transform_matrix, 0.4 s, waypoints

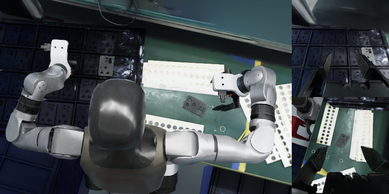R 188 -252 126, -4 59 -81, 100 5 -2, 82. L 313 211 96, 71 -4 -71, -5 -100 1, 57. Camera -133 -55 1151, 29 1 -96, 4 -100 0
right matrix: -0.026 0.999 -0.044 0.188 0.805 0.047 0.591 -0.252 0.592 -0.020 -0.805 0.126; gripper: 0.082
left matrix: 0.707 -0.046 0.706 0.313 -0.026 -0.999 -0.039 0.211 0.707 0.010 -0.707 0.096; gripper: 0.057

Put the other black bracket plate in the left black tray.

right matrix: -0.279 0.920 -0.275 0.185 0.796 0.382 0.470 -0.244 0.537 -0.088 -0.839 0.102
left matrix: 0.698 -0.036 0.715 0.314 -0.025 -0.999 -0.025 0.216 0.716 -0.001 -0.698 0.099
